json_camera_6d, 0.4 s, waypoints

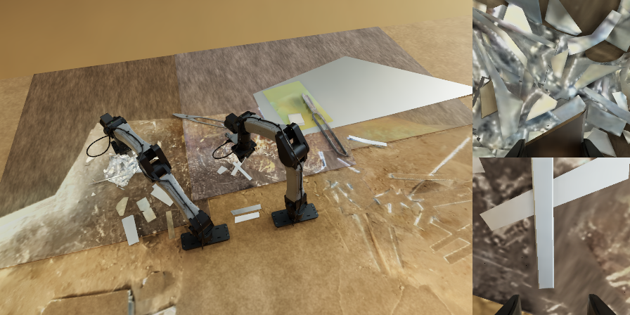R 34 3 1289, 0 61 79, 76 -52 40, 36. L -518 -31 1322, -14 38 91, 86 -42 31, 28. Camera 1130, 0 -60 -80
{"right": {"position": [0.034, 0.003, 1.289], "rotation": [-0.651, -0.599, 0.467, 0.759, -0.516, 0.396], "gripper": 0.036}, "left": {"position": [-0.518, -0.031, 1.322], "rotation": [-0.498, -0.826, 0.265, 0.856, -0.418, 0.305], "gripper": 0.028}}

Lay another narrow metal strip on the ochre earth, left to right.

{"right": {"position": [0.031, 0.006, 1.284], "rotation": [-0.654, -0.598, 0.464, 0.756, -0.519, 0.398], "gripper": 0.034}, "left": {"position": [-0.532, -0.021, 1.324], "rotation": [-0.524, -0.811, 0.261, 0.838, -0.437, 0.327], "gripper": 0.023}}
